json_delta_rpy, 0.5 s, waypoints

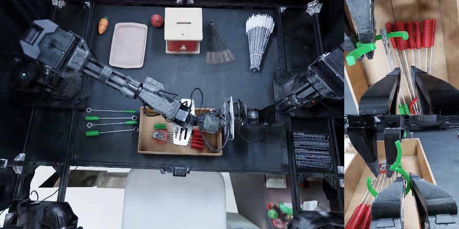R -136 -71 97, 0 100 -9, 100 -1 -2, 3. L -174 -28 85, -5 -28 -96, -99 15 1, 13. Camera -312 20 831, 25 2 -97, 4 -100 -1

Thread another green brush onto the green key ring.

{"right": {"rotation": {"roll": -0.1, "pitch": 0.0, "yaw": 0.0}, "grip": 0.00}, "left": {"position": {"x": 0.7, "y": 84.2, "z": 26.0}, "rotation": {"roll": 4.6, "pitch": 1.0, "yaw": 4.8}, "grip": 0.22}}
